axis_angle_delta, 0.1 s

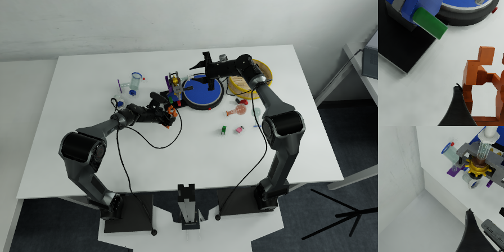R 447 -50 241, 35 78 -52, -73 -12 -68, 34. L 347 66 81, 34 -57 -75, -67 -70 23, 41. Camera -144 -4 924, 46 -1 -89, -6 -100 -1

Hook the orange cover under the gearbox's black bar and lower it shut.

right position: -2.7 0.3 2.1; rotation: 0.07 -0.88 -0.47 5.3; gripper: 3.4
left position: 0.5 -0.4 1.2; rotation: -0.61 0.47 0.64 9.5; gripper: 2.7
